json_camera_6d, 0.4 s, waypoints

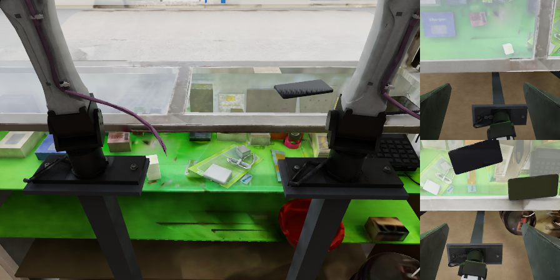R 311 -343 595, 3 38 93, 100 0 -3, 87. L -279 -348 614, 3 37 93, 100 1 -4, 87. Camera 661, -1 -78 -62
{"right": {"position": [0.311, -0.343, 0.595], "rotation": [0.010, -0.927, 0.375, 0.999, -0.003, -0.032], "gripper": 0.087}, "left": {"position": [-0.279, -0.348, 0.614], "rotation": [0.020, -0.930, 0.368, 0.999, 0.008, -0.035], "gripper": 0.087}}

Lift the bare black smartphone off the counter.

{"right": {"position": [0.308, -0.332, 0.616], "rotation": [-0.146, -0.912, 0.384, 0.988, -0.117, 0.099], "gripper": 0.087}, "left": {"position": [-0.247, -0.334, 0.634], "rotation": [-0.018, -0.906, 0.423, 0.982, -0.096, -0.163], "gripper": 0.048}}
